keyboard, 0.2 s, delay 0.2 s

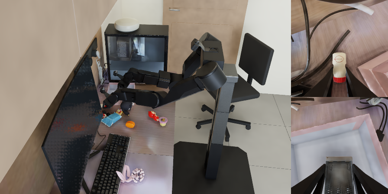R -187 1151 1790, -54 83 13, 26 1 97, 47. L -282 1202 1641, -59 76 25, 45 6 89, 21. Camera 1217, 0 56 83, 100 0 0

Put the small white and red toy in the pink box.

R> f6 w1 x44 L> a2 r22 x21
